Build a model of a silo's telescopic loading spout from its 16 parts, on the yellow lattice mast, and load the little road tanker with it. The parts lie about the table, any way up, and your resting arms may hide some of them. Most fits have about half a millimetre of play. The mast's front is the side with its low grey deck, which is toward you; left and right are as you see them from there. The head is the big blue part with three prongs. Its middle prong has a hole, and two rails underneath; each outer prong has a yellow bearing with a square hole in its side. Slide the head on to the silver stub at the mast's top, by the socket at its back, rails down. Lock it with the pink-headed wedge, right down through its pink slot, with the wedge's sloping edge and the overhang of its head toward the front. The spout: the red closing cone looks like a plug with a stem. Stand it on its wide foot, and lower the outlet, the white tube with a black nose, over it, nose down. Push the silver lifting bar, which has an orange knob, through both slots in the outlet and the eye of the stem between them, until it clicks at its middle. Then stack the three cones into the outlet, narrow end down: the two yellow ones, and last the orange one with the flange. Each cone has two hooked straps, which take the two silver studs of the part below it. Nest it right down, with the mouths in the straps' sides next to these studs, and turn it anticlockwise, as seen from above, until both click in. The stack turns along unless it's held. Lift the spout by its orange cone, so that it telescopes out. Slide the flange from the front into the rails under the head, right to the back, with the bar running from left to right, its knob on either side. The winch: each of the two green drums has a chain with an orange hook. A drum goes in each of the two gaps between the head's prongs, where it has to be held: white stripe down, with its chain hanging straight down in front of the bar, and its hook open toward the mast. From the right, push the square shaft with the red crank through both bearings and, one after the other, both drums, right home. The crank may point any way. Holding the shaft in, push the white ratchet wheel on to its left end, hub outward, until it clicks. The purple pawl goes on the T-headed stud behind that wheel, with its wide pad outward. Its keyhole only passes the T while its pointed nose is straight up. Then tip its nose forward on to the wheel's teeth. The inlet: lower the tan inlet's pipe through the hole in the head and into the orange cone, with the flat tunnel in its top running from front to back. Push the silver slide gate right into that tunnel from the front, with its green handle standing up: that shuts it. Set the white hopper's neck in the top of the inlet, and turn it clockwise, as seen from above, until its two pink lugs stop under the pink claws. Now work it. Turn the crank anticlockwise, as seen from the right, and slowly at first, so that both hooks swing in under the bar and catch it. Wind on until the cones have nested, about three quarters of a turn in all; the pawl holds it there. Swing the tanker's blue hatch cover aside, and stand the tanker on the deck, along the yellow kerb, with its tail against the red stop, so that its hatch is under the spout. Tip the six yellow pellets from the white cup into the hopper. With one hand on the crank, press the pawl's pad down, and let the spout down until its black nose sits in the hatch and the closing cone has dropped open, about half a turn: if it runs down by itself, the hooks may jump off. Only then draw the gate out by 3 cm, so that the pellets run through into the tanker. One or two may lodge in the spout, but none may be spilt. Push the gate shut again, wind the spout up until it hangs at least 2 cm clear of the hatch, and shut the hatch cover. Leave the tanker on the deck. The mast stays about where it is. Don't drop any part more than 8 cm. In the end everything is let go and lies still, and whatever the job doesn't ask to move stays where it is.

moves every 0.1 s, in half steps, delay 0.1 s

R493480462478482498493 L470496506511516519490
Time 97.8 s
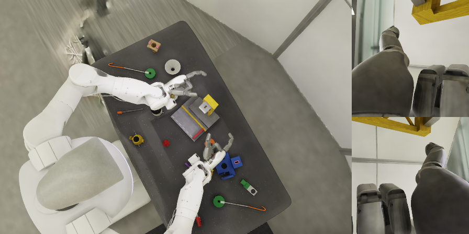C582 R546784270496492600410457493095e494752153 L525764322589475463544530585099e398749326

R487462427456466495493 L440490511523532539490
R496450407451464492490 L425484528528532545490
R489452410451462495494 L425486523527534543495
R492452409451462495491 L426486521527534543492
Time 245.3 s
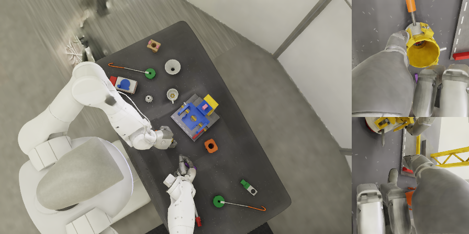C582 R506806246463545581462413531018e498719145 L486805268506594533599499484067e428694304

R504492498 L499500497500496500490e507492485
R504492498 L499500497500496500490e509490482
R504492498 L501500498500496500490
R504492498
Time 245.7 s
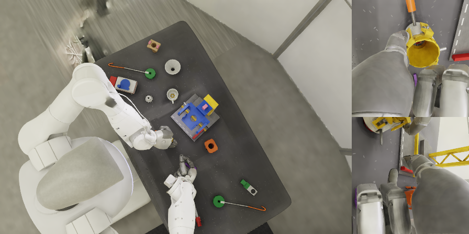C582 R507805245463545581461413531018e498718144 L486805268505594532599499487067e429693303

R504492498e500482504 L499500497500496500490
R504492498e500480507
R503494502 L498502499500484500490
L498502499500472500490e529458414
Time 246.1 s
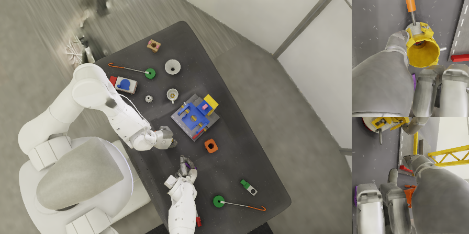C582 R507804245463546581461413531018e498715145 L486805268504594533600499492067e429692301

L499500497500484500490
hold
hold
hold
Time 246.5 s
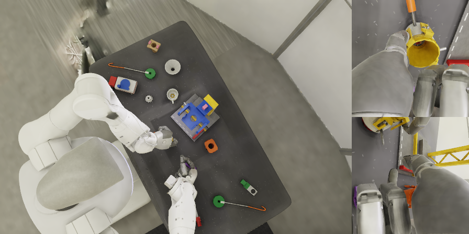C582 R507803245463545581461413531018e498715145 L485805268500594533600499502067e433688292

R515498495491480480510 L501500498500500500522
R529500492485462461510 L501500498500500500522
R531494496486454455514 L500500500500500500519
R526492500491452456510
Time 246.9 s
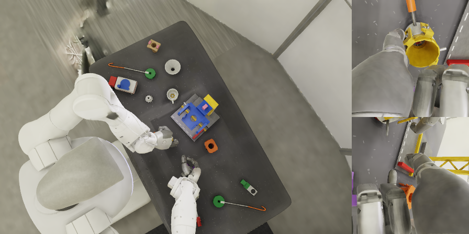C582 R511803244458558570440424527029e498711148 L485805268500594533600499502081e432687292

R523488505495452456514 L499474490500508500500
R519486508497452457510e497462534 L500448481500516500500
R515484510500450460514e498466532 L498456482490512501492
R513484513503448459510 L492476483482506502492
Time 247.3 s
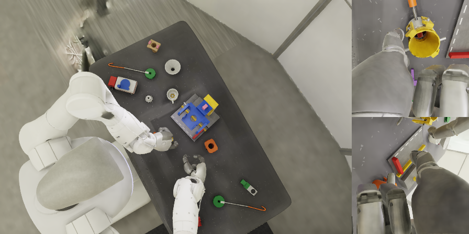C582 R516801245458574552414449502046e498704155 L485799265502595531600499495082e429684293

R513486513503446459513 L482492491469500504476
R512484515503446462509 L473502497462496504481
R512486515502446463512 L464502508461496501474
R514488516502446463509 L461496513461496498482
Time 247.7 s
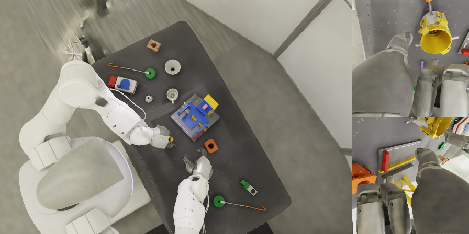C582 R519798247463585538409477465061e498699160 L481797264500600509600500495050e422684303

R514490516504446464512 L459494519463496495473e442512560
R514490516504446464509 L457494522465498492482e440514556
R515494514503444466512 L455500526465500487476
R516496515503444466509 L454506527465498484484
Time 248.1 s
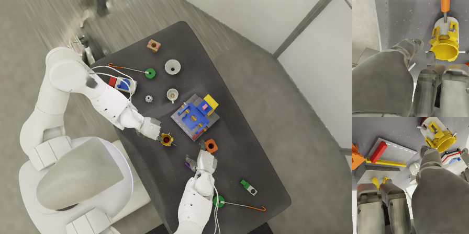C582 R522796251474593527429501430076e498698167 L472796268505598481600494496009e410688316

R519502515501444465509 L461536527465500477500
R520504513500444464506 L470564528466502471500
R523508512500446464500 L486586515476502478500
R526512512500446464500e505520532 L503592502486500481500e510622525
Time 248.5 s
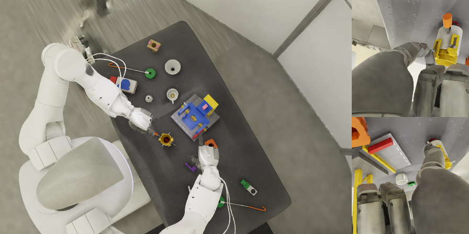C582 R526796254490597520466515407086e498699175 L465805273521588459597476499000e402702327

R527518510496446462500e505524532 L505554496495500490500e487582520
R531520508494448461500 L497518501
R533526507494448461500
R536532504494450458500 Le472518510
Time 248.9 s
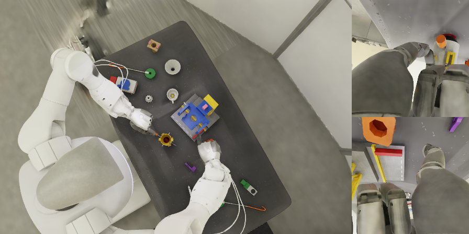C582 R533800256511598517510516402086e498703183 L466814273527585455595469500000e402717330

R539538502492452457500 Le464522515
R545542501493454455500
R525526502497474475500e501522513
R503506502499494494500e504508493
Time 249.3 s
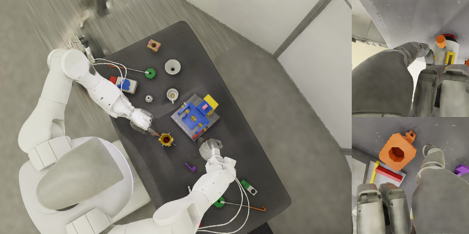C582 R541807256534592520544503410086e498708192 L466815273527585455595469500000e398719332

hold
hold
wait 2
R503510502
R507518504
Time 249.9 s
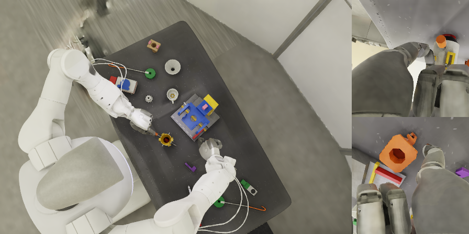C582 R542808256535591520545502411086e498710191 L465815273527585455595470500000e398719332

R506520506
R506518506502498501500e507528493
R504518505e508528488
R504512498
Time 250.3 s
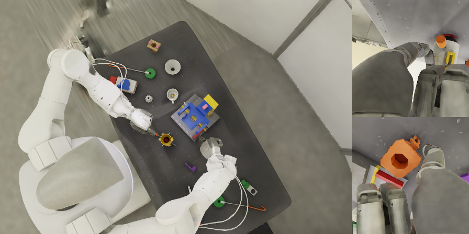C582 R543811257535591521546503411086e499715191 L465815273527585455595470500000e398719332

R502510501
R505512503
R503512502
R502510504
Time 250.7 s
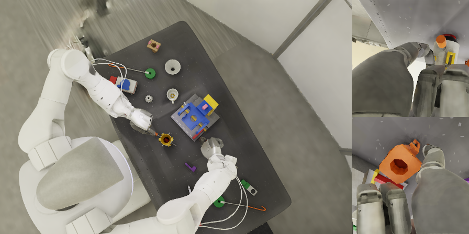C582 R545814257535591521546503411086e499718191 L465815273527585455595470500000e398719332

R502510504
R501510503e504518491
R501508503e505516489
R503508499
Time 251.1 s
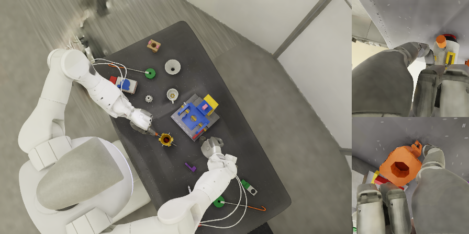C582 R545816258535591521546503411086e500721191 L465815273527585455595470500000e398719332

R502508501500498500500
R502508501
R502504501
R501504503
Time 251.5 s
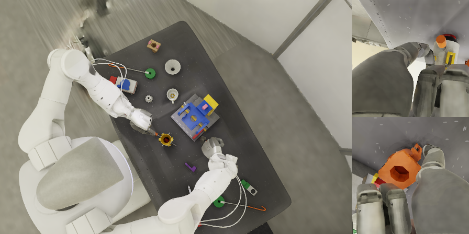C582 R546817258535591521546503411086e500723191 L465815273527585455595470500000e398719332

R501506503
R501508503
R501508503
R501508503
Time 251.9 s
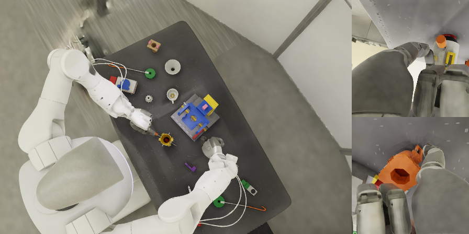C582 R546818258535591521546503411086e499725191 L465815273527585455595470500000e398719332

R501506503
R499502502502500501460
R500500500503500499460e503506492
R500500500501500498460
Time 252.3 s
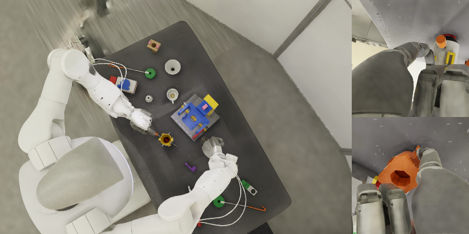C582 R546819259535591522547503412067e499726192 L465815273527585455595470500000e398719332

R500500500500500500460
R500500500500500500460
hold
hold
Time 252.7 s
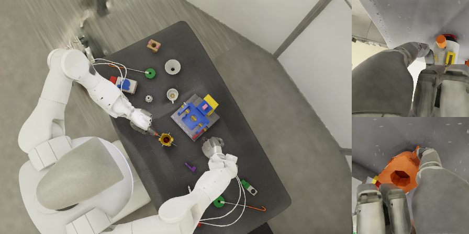C582 R546819259535591522547503412067e500726190 L465815273527585455595470500000e398719332

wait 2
R499494497500510500490
R499488494499522502490
R503488492500536500490
R501492491500546500490
R499494490500550500490
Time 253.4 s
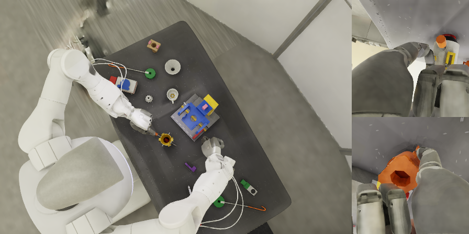C582 R546818257538591514528503404067e500720188 L465815273527585455595470500000e398719332

R499498490500550500490
R499498490500548500490
R498498492500548500490
R497498491501550498490
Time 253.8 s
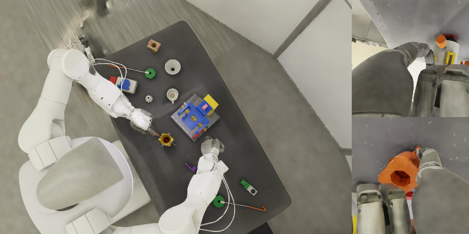C582 R545817255541591499491503400067e501715185 L465815273527585455595470500000e398719332

R497500491500550500490
R497500491500548500490
R495502492500548500490
R495502492500550500490
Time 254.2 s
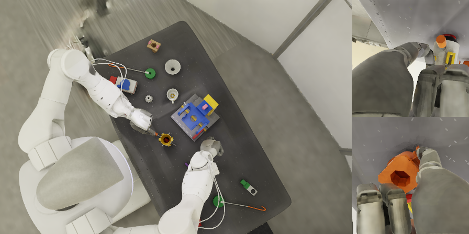C582 R545817253538591484455503411067e500713184 L465815273527585455595470500000e398719332

R495502492500548500490
R494504494500544500490
R494508494500542500490
R495508497500528500490
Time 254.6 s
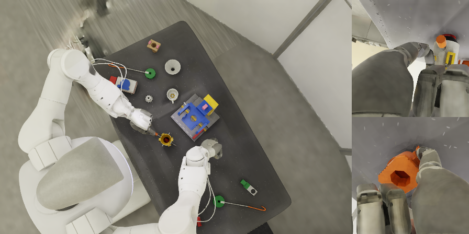C582 R544818251530591472427503432067e500715186 L465815273527585455595470500000e398719332

R497508498500512500490
R498506499
hold
hold
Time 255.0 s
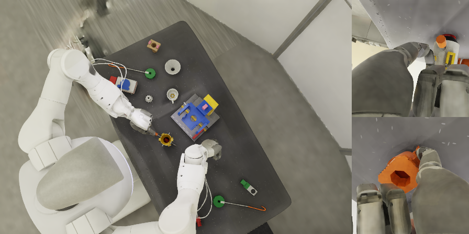C582 R543819251527591469421503439067e500717187 L465815273527585455595470500000e398719332

hold
R500500500500500500524
R500500500500500500524
R500500500500500500521
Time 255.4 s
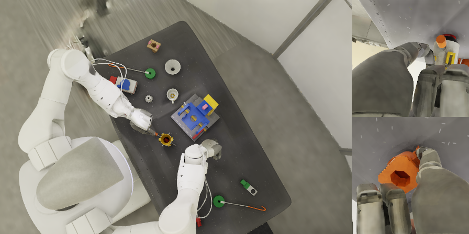C582 R543819251527591469421503439075e500717187 L465815273527585455595470500000e398719332

hold
hold
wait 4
R500500500516498515500
R501500498533498531500
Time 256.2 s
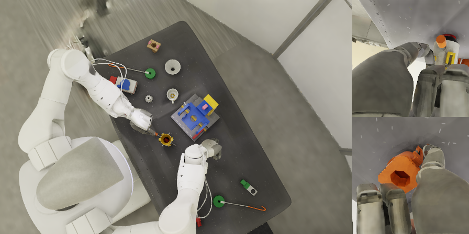C582 R543819251525593472421503439086e501717185 L465815273527585455595470500000e398719332

R504500493538500534500
R503504495536500533500
R503506495536500533500
R502504497538500534500
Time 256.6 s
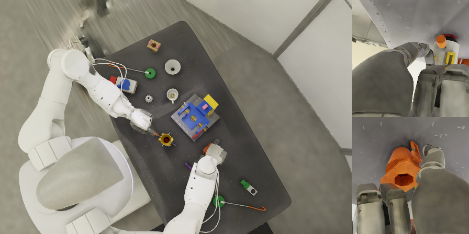C582 R543820251501600498421500438086e503721174 L465815273527585455595470500000e398719332

R502504497537502536500
R501506498535502534500
R499506497536502533500
R499506497538502534500
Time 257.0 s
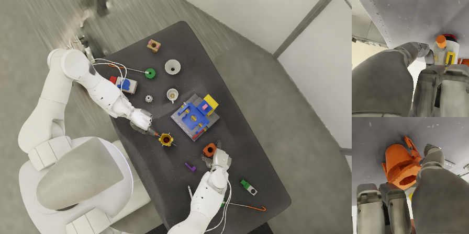C582 R544821251476594525421496439086e502730168 L465815273527585455595470500000e398719332

R499506497538502534500
R496506500535502534500
R496504500519502519500
R497504501504500505500
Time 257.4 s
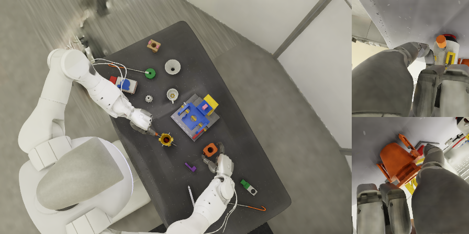C582 R543821251456577547421493439086e501741168 L465815273527585455595470500000e398719332

hold
hold
hold
hold
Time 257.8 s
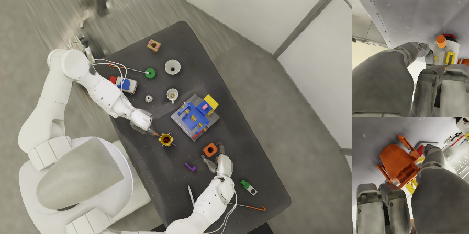C582 R543822251456576548421493439086e500742168 L465815273527585455595470500000e398719332

R499500502500504500495
R499500502500506500495
R503498499501504498460
R503498499501502498460
R501500498500500500460
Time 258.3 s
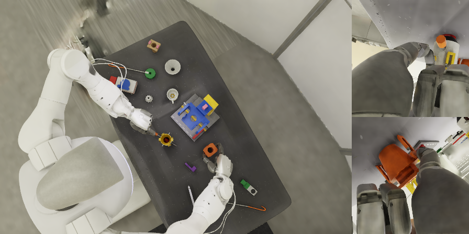C582 R543822251457576549420493440067e500742167 L465815273527585455595470500000e398719332

R501500498500500500460
R500500500500500500460
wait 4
R497488501
R494476501
